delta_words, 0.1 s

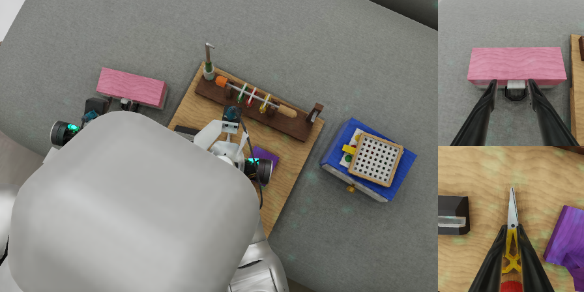R 13 977 148, 5 94 34, 99 0 -17, 10. L -178 941 227, 24 50 83, 97 -5 -24, 32. Camera 1007, 0 99 16, 100 0 0

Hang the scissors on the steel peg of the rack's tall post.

R right 1 up 16 near 1 tipaway 0 close 10 L right 0 tipaway 0 open 1
